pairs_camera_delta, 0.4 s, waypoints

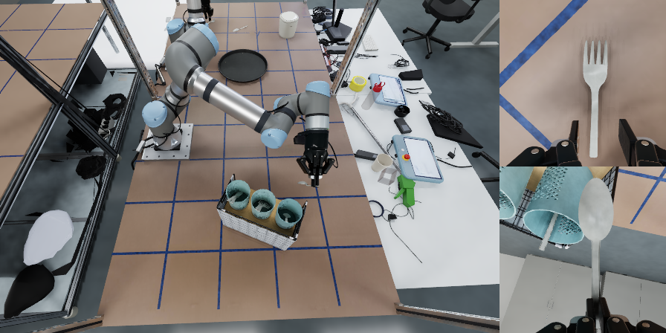R 217 55 711, -2 100 5, 97 0 24, 8. L -348 -1239 1790, 0 48 88, 76 57 -31, 40. Camera 1022, 0 -48 -88

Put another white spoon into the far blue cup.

R: position x=-75 y=+54 z=-89 rotation rx=-7.4 ry=+17.8 rz=+8.9 grip=-8 | L: position x=+0 y=+0 z=+0 grip=-1
